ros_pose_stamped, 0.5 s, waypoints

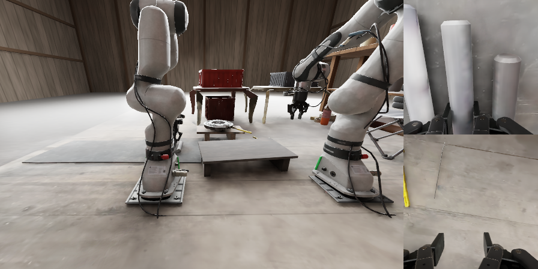R 389 -412 197, 0 0 -100, 17 -99 0, 55. L 323 405 29, -19 1 -98, 0 -100 -1, 29. Camera -607 215 436, 94 0 -33, 0 -100 0
right_pose: {position: {x: 0.3893, y: -0.4118, z: 0.1966}, orientation: {x: -0.996, y: -0.085, z: 0.002, w: 0.000}}
right_gripper: {position: 0.0547}
left_pose: {position: {x: 0.3226, y: 0.4050, z: 0.0286}, orientation: {x: -0.995, y: 0.001, z: 0.097, w: 0.004}}
left_gripper: {position: 0.0292}

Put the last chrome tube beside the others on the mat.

right_pose: {position: {x: 0.3894, y: -0.4120, z: 0.1964}, orientation: {x: -0.996, y: -0.085, z: 0.002, w: 0.000}}
right_gripper: {position: 0.0549}
left_pose: {position: {x: 0.3215, y: 0.4066, z: 0.0291}, orientation: {x: -0.995, y: 0.001, z: 0.098, w: 0.000}}
left_gripper: {position: 0.0442}
